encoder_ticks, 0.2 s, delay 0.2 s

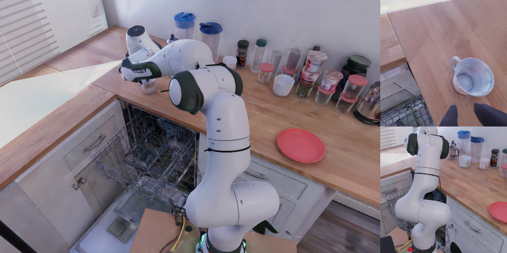R joints 21 34 23 -83 -27 135 54, 640 476 121, 34 14 -93, 68 -71 14, 30. Camera -370 47 871, 69 13 -71, 19 -98 0
2283,2429,2304,1099,1739,3578,2668,30

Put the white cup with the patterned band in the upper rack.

2313,2491,2296,1200,1721,3539,2639,29
